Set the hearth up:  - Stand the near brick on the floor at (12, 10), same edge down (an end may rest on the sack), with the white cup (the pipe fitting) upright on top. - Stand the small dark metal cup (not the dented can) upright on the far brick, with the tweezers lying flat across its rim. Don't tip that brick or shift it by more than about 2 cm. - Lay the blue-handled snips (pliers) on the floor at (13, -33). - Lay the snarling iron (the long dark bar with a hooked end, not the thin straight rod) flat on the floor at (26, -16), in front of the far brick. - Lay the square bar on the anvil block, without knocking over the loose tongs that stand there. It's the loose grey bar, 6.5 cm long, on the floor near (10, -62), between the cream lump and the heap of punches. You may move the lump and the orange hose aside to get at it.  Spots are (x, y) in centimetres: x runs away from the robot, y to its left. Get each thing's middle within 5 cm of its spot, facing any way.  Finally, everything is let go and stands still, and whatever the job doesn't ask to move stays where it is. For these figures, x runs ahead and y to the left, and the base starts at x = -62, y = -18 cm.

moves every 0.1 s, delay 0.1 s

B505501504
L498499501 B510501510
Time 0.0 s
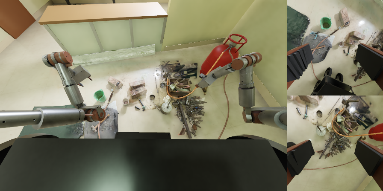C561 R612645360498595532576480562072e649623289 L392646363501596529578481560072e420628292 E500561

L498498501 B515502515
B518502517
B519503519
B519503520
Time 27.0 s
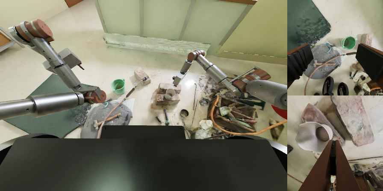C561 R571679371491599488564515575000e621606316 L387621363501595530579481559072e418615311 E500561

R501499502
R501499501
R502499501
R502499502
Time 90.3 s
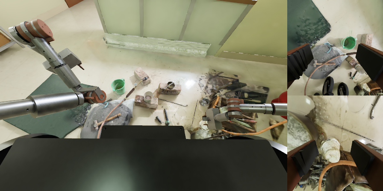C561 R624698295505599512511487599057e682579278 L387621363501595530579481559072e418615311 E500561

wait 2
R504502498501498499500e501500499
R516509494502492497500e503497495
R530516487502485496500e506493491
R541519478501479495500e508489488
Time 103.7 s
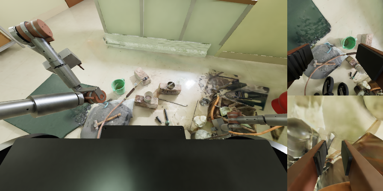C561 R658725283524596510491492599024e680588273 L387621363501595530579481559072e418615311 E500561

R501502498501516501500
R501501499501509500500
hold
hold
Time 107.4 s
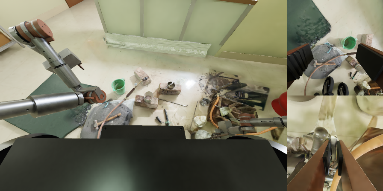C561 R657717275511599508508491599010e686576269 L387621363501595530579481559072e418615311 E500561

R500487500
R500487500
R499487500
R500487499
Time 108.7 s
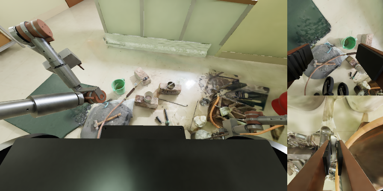C561 R656707274512599505522492597010e688568268 L387621363501595530579481559072e418615311 E500561

R498499504499516500492
R498499503499517500492
R498499503499517500492
R497499504499517500492
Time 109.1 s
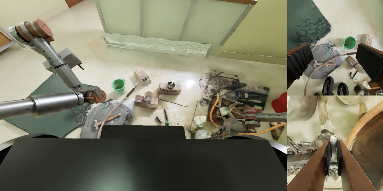C561 R656707276513599500547494588010e687568269 L387621363501595530579481559072e418615311 E500561

R498498503498517500492
R498498503499516500492
R498499504499516500492
R498499503499517500492
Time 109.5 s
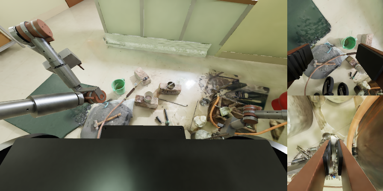C561 R655706277512599495568495573010e687569269 L387621363501595530579481559072e418615311 E500561

R498499504499517500492
R498499503499517500492
R498499503499517500492
R498499503499516500492
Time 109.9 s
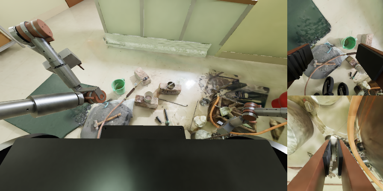C561 R653705278510599489587497549010e687569270 L387621363501595530579481559072e418615311 E500561

R498499503499517500492
R498499502498517500492
R498499502499516500492
R498499503499517500492
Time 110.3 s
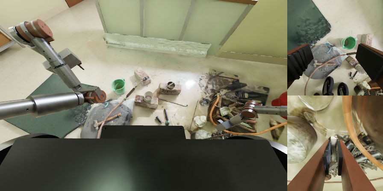C561 R653705279507599486596497528010e687569270 L387621363501595530579481559072e418615311 E500561

R498499502498517499492
R498500502499516499492
R497500501499516500492
R498499501499517500492
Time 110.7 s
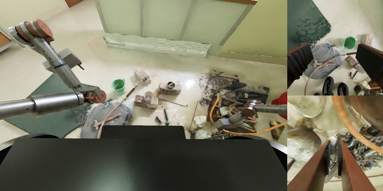C561 R652704280504598482600497502010e687569270 L387621363501595530579481559072e418615311 E500561

R496499501499517500492
R495499501499517500492
R492500500499517500492
R490500499498517500492
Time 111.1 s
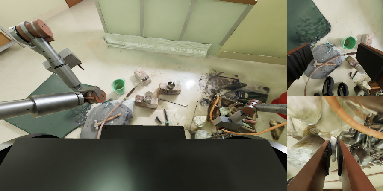C561 R650704280498598481597497475010e687568270 L387621363501595530579481559072e418615311 E500561

R488500497498516500492
R488500496499516500492
R488501496499517500492
R488501495499517500492
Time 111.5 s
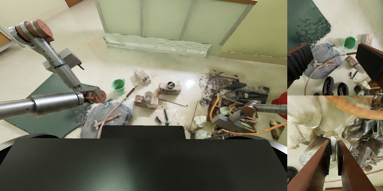C561 R645704279494598480586495450010e687569270 L387621363501595530579481559072e418615311 E500561

R488501495499516500492
R488501495498516500492
R488501495498517500492
R488501495499517500492
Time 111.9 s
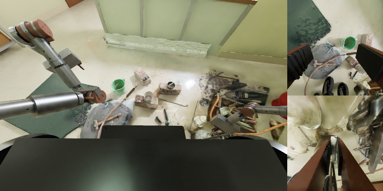C561 R640704278488597480570494429010e687570270 L387621363501595530579481559072e418615311 E500561

R488500495499516500492
R488500495498516500492
R488501495498516500492
R488501495499516500492
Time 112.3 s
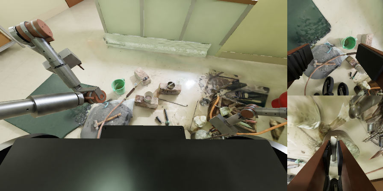C561 R634705276483597482549493413010e687571269 L387621363501595530579481559072e418615311 E500561

R489502495499515500492
R490503495499514500492
R493506495499507500492
R496509496
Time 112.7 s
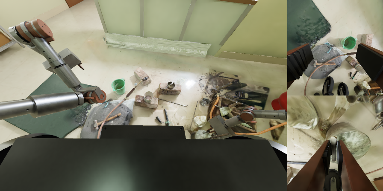C561 R629706275479597485529491405010e687572269 L387621363501595530579481559072e418615311 E500561

R498509499
R499507499
R500503499500500500514
R500501500500500500511
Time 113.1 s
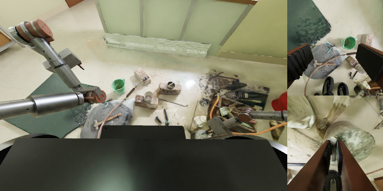C561 R629709274479597485529491405013e686575269 L387621363501595530579481559072e418615311 E500561

R500500500
hold
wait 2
R500495501
R501489502
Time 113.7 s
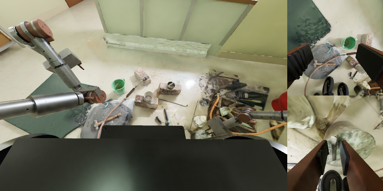C561 R629708274479597485529491405020e686575269 L387621363501595530579481559072e418615311 E500561

R504488503
R505489505
R506490506
R507491507
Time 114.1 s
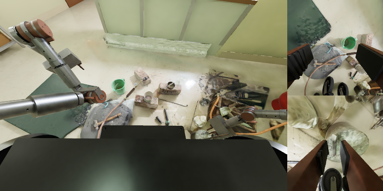C561 R630704275479597485529491405020e687570269 L387621363501595530579481559072e418615311 E500561

R508492508
R508492508
R504495504
hold
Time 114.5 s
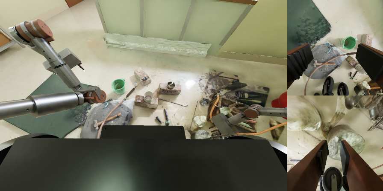C561 R633700278479597484529491405020e688566268 L387621363501595530579481559072e418615311 E500561

hold
hold
R507485515500500499500e502488499
R516454539e504465496
R515447542e504462494
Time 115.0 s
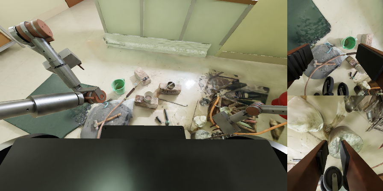C561 R635694282480597483529490405020e688563268 L387621363501595530579481559072e418615311 E500561

R507473524e502481495
R501494507
hold
hold
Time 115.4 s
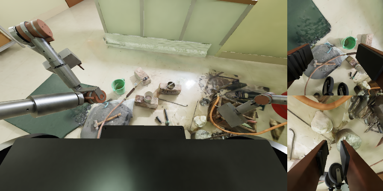C561 R638684291480597485528491405020e689554267 L387621363501595530579481559072e418615311 E500561

hold
L500503503500502501500e499502499
L498512510500507503500e495508495
L497524518500514505500e490515490
L498537523500520507500e486521484
L501551524500525507500e483526478
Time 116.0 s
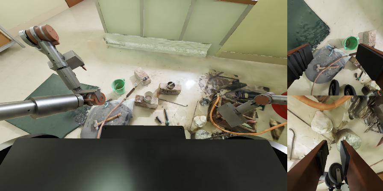C561 R638684291480597485528491405020e689554267 L386629369500595531588485545072e415619308 E500561

L505564523499528506500e479529474
L509575518498529504500e476529470
L513584508498529502500e474529466
L516590497498528499500e474527463
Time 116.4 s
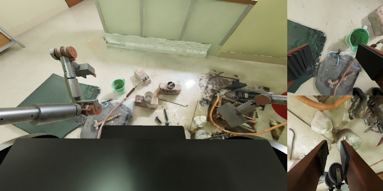C561 R638684291480597485528491405020e689554267 L391662380508595530600492497072e404632295 E500561

L516592486498525496500e474524462
L514588476498520495500e474521462
L511581469498516494500e476517464
L508570466499513494500e479513468
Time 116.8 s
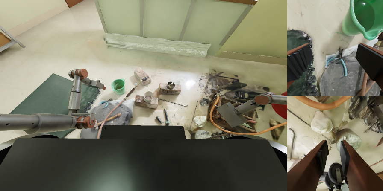C561 R638684291480597485528491405020e689554267 L398695374523594525593486467072e395640282 E500561

L503557468499509495500e482509472
L502542473499505497500e487506480
L500524483499502498500e493503488
L500508493e497501497
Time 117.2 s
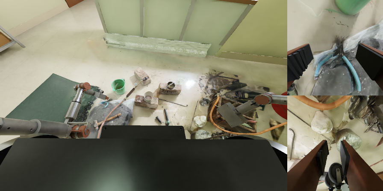C561 R638684291480597485528491405020e689554267 L399717362532593520588480456072e388644271 E500561

hold
hold
hold
hold
L503505500500502500472
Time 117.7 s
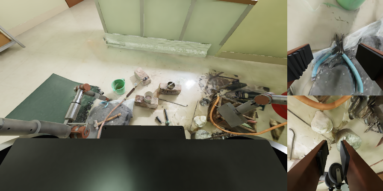C561 R638684291480597485528491405020e689554267 L399718361532592520587479456072e387644270 E500561

L506509500500504500472
L507510499500504500492
L507510500500503501500
L506510501500503500500
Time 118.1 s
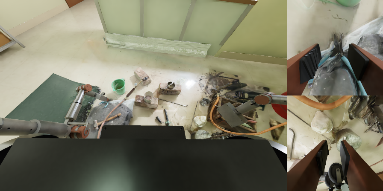C561 R638684291480597485528491405020e689554267 L402722361533593519585479452044e387644271 E500561

L506510501
L505511501
L505511502
L504510502
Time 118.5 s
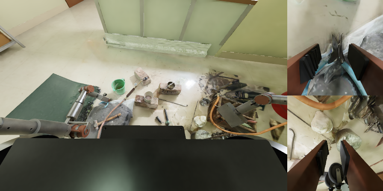C561 R638684291480597485528491405020e689554267 L404726362534592518584479450044e387644273 E500561

L503508501
L503507501
L503507502e495499504
L502504500499501500460e495500502
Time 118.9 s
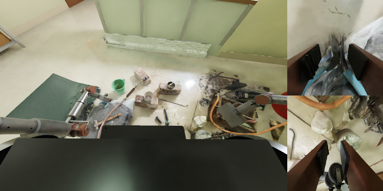C561 R638684291480597485528491405020e689554267 L405730362534592518584479451044e387643274 E500561

L499501499500501501460
L500500500500500501471
L501500500500500500471
L500500500500500500471
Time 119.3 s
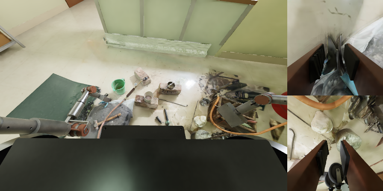C561 R638684291480597485528491405020e689554267 L405730363533593518584480449030e386643275 E500561

L499495499
L499489499
L498487500
L498487500
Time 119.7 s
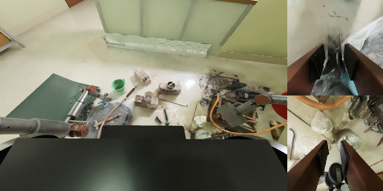C561 R638684291480597485528491405020e689554267 L405727363533593518584480449030e386643274 E500561

L498487499
L498487499
L498487499
L498487499
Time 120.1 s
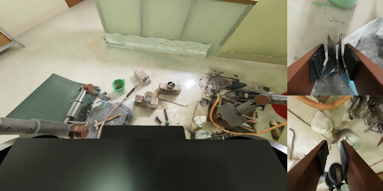C561 R638684291480597485528491405020e689554267 L404721362533593518584480449030e386644273 E500561

L498488499
L498487499
L499493500
Le495500499
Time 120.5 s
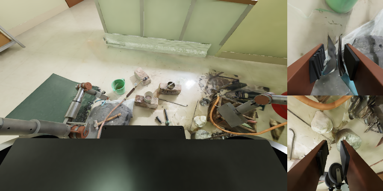C561 R638684291480597485528491405020e689554267 L404715362533593518584480449030e386644272 E500561

Le495500499
hold
hold
hold
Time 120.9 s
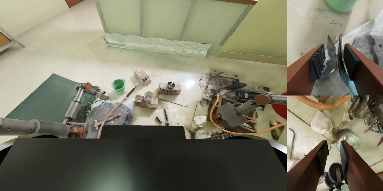C561 R638684291480597485528491405020e689554267 L404716362533593517584480449030e385644272 E500561

L507491504501501500490e500500502
L526467514502503501490e502498509
L547442520505506503490e504496517
L560426519508507504490e505495521
L560424511508506503490e506494523
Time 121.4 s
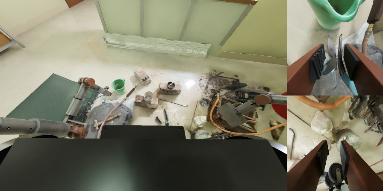C561 R638684291480597485528491405020e689554267 L418698367532593520582484444030e386643276 E500561

L551435503507505502490e506494520
L532459499505503501490e504496513
L512485499502502501490e502499505
L502497500
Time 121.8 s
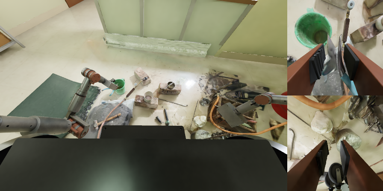C561 R638684291480597485528491405020e689554266 L436675368531591526578491439030e388641283 E500561

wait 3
B500497494
B500494488
B499491483
B499489481
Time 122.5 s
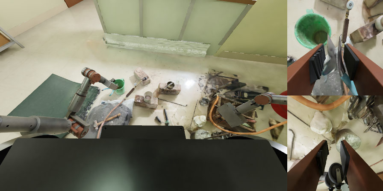C561 R639684290480597485528491404020e690554266 L437675368530592526578492438030e389641284 E500561

B499488479
B499488479
B499488479
B500488479
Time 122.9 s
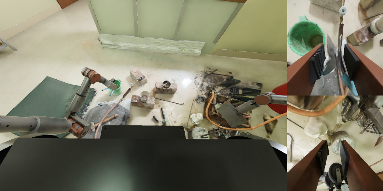C562 R645684290480597485529491405020e696555266 L442675365530592526579492439030e395641280 E500561

B500488479
B500488479
B499488479
B499488479
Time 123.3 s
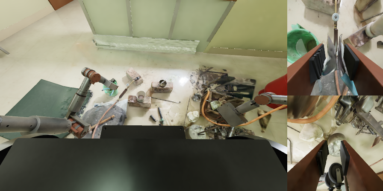C561 R640682290480597485530491405020e691553267 L436674364530592526579492440030e390640279 E500561

B499488478
B500488478
B500488478
B500488479
